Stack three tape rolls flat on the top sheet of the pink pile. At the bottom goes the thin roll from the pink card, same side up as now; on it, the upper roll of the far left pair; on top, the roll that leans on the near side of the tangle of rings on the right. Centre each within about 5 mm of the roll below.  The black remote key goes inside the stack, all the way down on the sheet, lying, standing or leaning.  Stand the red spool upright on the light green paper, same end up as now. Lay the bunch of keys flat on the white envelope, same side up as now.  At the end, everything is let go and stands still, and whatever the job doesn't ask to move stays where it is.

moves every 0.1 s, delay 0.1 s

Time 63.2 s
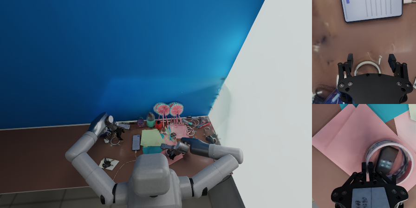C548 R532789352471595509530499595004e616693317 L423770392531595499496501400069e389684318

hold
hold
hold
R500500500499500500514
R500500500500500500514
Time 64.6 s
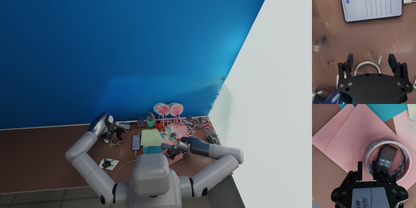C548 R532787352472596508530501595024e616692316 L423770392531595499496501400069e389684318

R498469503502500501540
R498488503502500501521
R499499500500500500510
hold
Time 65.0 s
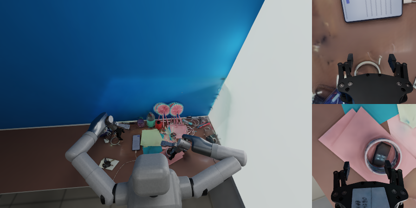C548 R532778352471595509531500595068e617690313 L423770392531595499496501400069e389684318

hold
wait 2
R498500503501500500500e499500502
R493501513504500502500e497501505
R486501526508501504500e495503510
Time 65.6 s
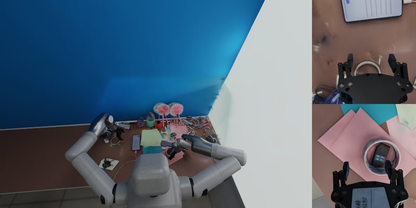C548 R531778354471595511530499595069e617690314 L423770392531595499496501400069e389684318

R479500539512502506500e492505515
R471498548515504509500e489508520
R465496555517506511500e487512523
R462493558518508513500e484517525
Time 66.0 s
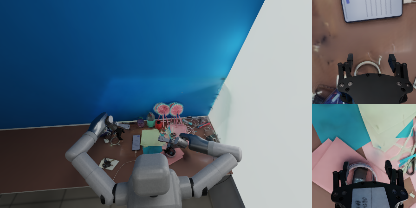C548 R521776372462587531536483592069e613692320 L423770392531595499496501400069e389684318

R460489559518510515500e482521526
R462486558517514517500e480525525
R467485555516517519500e479529523
R475487551513520520500e478532520
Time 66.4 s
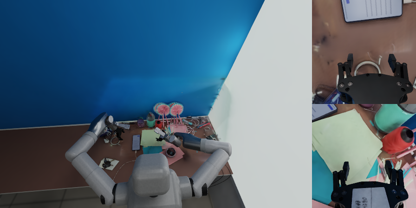C548 R505769398453564561558470576069e606701330 L423770392531595499496501400069e389684318

R485490545510522520500e477535517
R494495538508524519500e478535513
R503502530505525518500e478535510
R509509521502524516500e480533506
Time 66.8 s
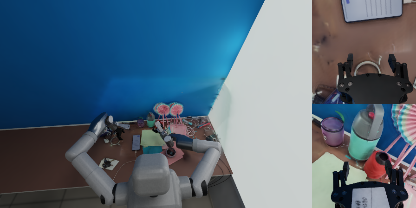C548 R501764417463539584586481547069e597714336 L423770392531595499496501400069e389684318

R514513514500522514500e483530503
R514516508498518512500e486525500
R511515504498514508500e489518500
R507510501498509504500e493511500
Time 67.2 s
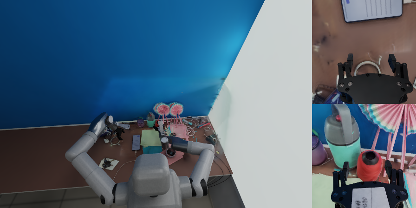C548 R507768423483534593598498519069e591724338 L423770392531595499496501400069e389684318

R501504499499503502500e497505500
hold
hold
hold
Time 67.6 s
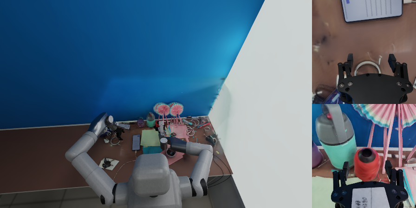C548 R508770423487535593599501513069e589727338 L423770392531595499496501400069e389684318

hold
R500505504
R499509507
R500512507
R499509505
R500508505
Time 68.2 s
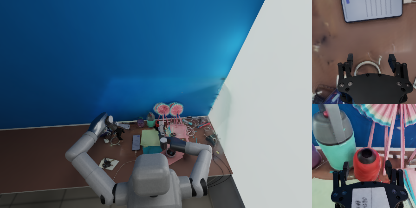C548 R508773425487534593599501514069e588728338 L423770392531595499496501400069e389684318

R499507506
R499507506
R499507505
R499505503
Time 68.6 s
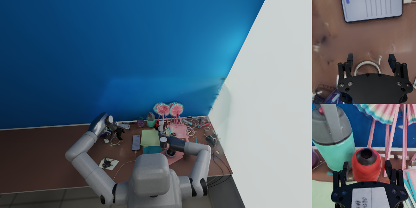C548 R508775428487534593599501513069e587729338 L423770392531595499496501400069e389684318

R499504503
R499503505
R499503505
R499502505
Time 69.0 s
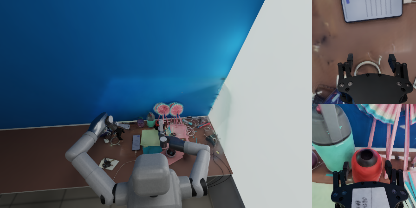C548 R508777429487534593599501514069e586729339 L423770392531595499496501400069e389684318

R499502504
R499501503
R499501503
R499501504
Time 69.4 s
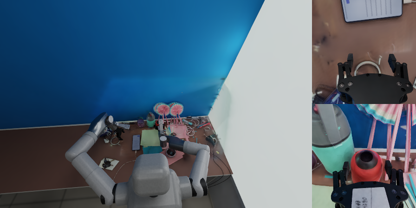C548 R507777431487534593599501514069e585729339 L423770392531595499496501400069e389684318

R499502505
R499502505
R499502504
R499501504
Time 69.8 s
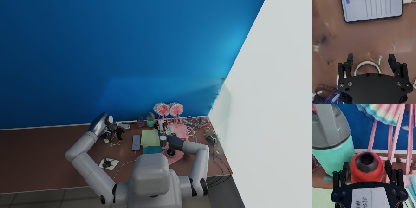C548 R507778433487534593599500514069e584730340 L423770392531595499496501400069e389684318

R499501504
R499501504
R499501503500500500481
R499500502500500500481
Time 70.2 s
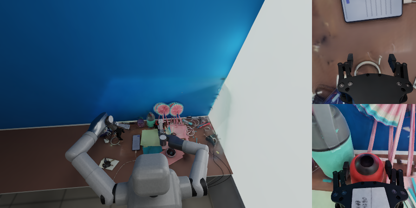C548 R507778434487534593599501514067e583730340 L423770392531595499496501400069e389684318

R499500501500500500487
R500500500500500500487
R500500500500500500487
hold
R500495500
R500491500
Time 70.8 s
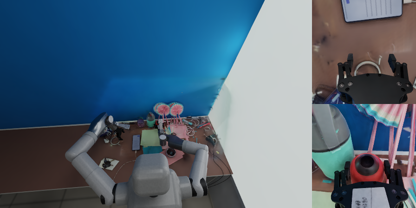C548 R507778434487535593599501514064e583730340 L423770392531595499496501400069e389684318

R500486499
R500484498
R500482488
R500480478
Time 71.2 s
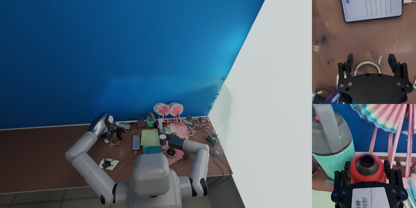C548 R507774433487535593599500513064e584728340 L423770392531595499496501400069e389684318

R499487485
R498494496
R501498501
R501498501
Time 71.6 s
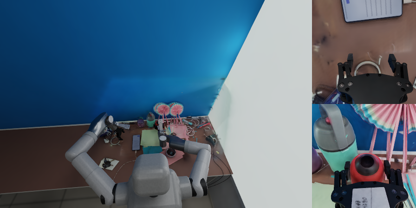C548 R506771428487535593599501514064e587727339 L423770392531595499496501400069e389684318

R501498501
R501498501
R501498501
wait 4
R496500495
R492500490
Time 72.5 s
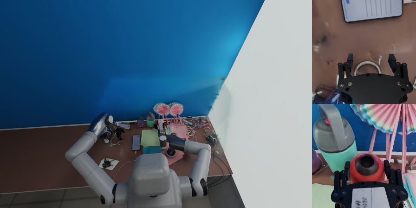C548 R507770428487534593599500513064e586727339 L423770392531595499496501400069e389684318

R488502487
R488503486
R489503486
R488503486
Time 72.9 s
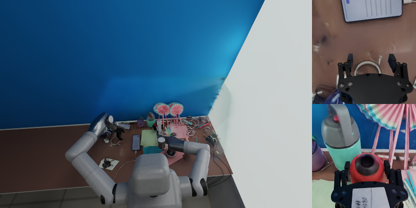C548 R504770424488534593599500513064e585728340 L423770392531595499496501400069e389684318

R488503486
R488503486
R489503487
R488503487
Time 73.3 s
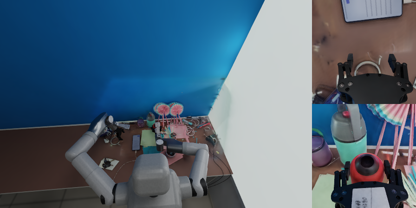C548 R500770419488534593599500513064e583729340 L423770392531595499496501400069e389684318

R488503486
R488503486
R489503486e495511497
R489503486e495512496
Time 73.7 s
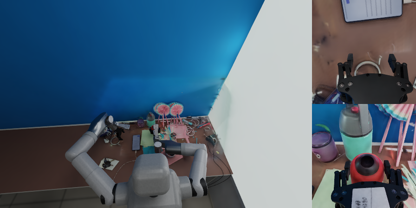C548 R496770414488534593599500513064e581731341 L423770392531595499496501400069e389684318

R489504486
R489503487
R489502488
R490503488
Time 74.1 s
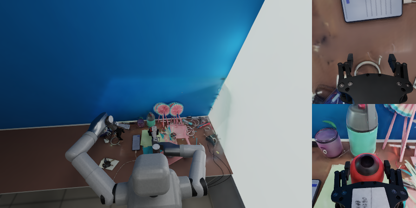C548 R493770410488534593599500513064e578734340 L423770392531595499496501400069e389684318

R492503491
R493504492e497512494
R494504492e497514493
R494506491
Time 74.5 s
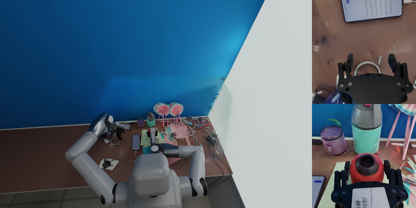C548 R490771407487534593599500513064e577736339 L423770392531595499496501400069e389684318

R494504493
R494503494
R495504494e497512493
R495504494e498514491
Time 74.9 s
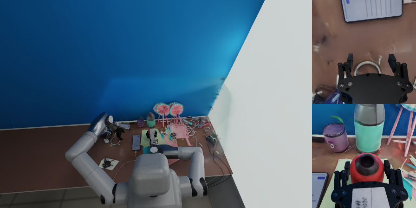C548 R489771405487534593599500513064e575739338 L423770392531595499496501400069e389684318

R497507495
R498506497
R498507498
R498507498e499512491
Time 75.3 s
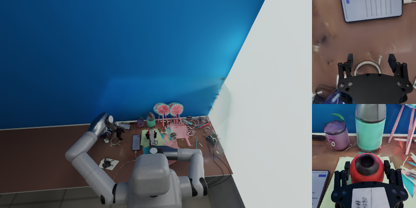C548 R488773404488534593599500513064e575742336 L423770392531595499496501400069e389684318

R498508498e499514489
R499508498
R499506499
R498505499
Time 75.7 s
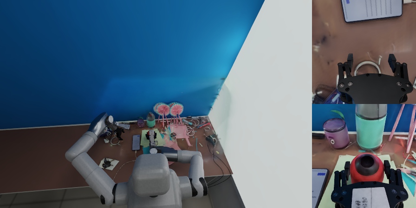C548 R488775403487534593599500513064e575746333 L423770392531595499496501400069e389684318

R498507499e499512490
R498507499e499514487
R500508498
R499504498
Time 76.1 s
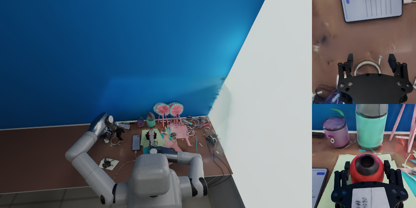C548 R488776403487534593599500513064e574749330 L423770392531595499496501400069e389684318

R498502499
R499501499
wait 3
R499500499500500500514
R499500500500500500507
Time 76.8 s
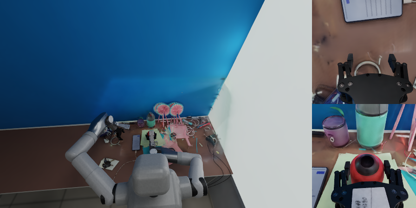C548 R488777403487534593599500513064e574749330 L423770392531595499496501400069e389684318

R499500500500500500505
hold
hold
hold
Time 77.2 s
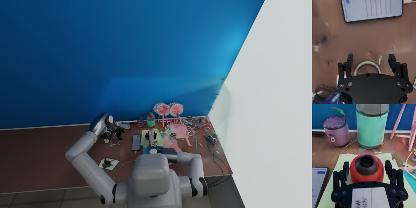C548 R487777403487534593599501514069e574749330 L423770392531595499496501400069e389684318

hold
R501499494
R502496489
R502496485
R502497487e504512486
R503493482e504515481
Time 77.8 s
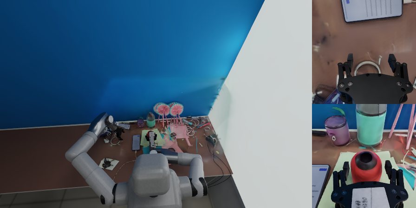C548 R488775399487534593599500513069e575751328 L423770392531595499496501400069e389684318

R504489475
R506475470
R508467467
R505480479498500503500
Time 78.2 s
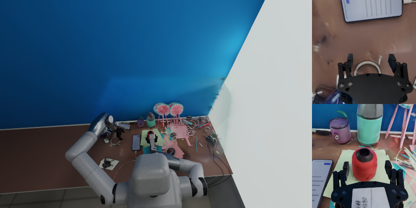C548 R490767390488533594599498514069e575759317 L423770392531595499496501400069e389684318

R502496492498500503500
hold
hold
hold
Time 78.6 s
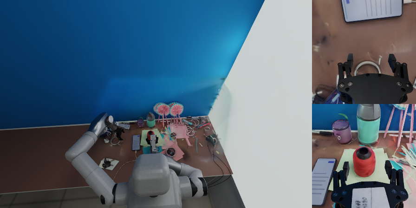C548 R491763386487534593599501514069e574764309 L423770392531595499496501400069e389684318

hold
hold
hold
hold
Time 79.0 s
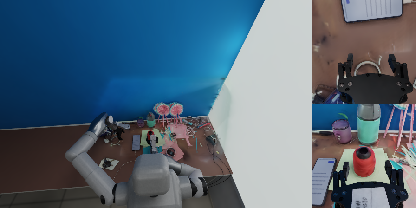C548 R491763386487534593599501514069e574764309 L423770392531595499496501400069e389684318

hold
hold
hold
hold
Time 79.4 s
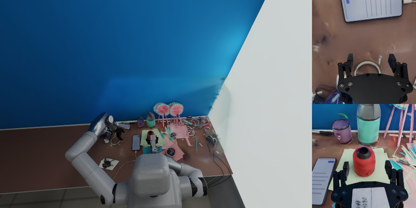C548 R491763386487534593599501514069e574764309 L423770392531595499496501400069e389684318

hold
hold
hold
hold
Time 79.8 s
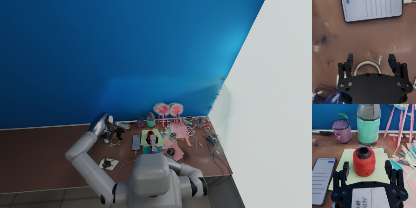C548 R491763386487534593599501514069e574764309 L423770392531595499496501400069e389684318

done
